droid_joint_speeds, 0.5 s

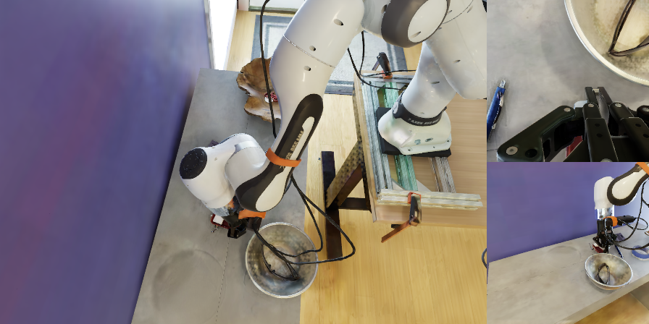R joints 11 43 22 -102 -2 128 45, 471 346 65, -35 8 -93, 22 98 0, 9. Camera 470 595 937, 3 -46 -89, -100 -7 0

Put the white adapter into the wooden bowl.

[-0.10, -0.18, 0.04, -0.10, 0.04, -0.10, -0.06, 0.99]
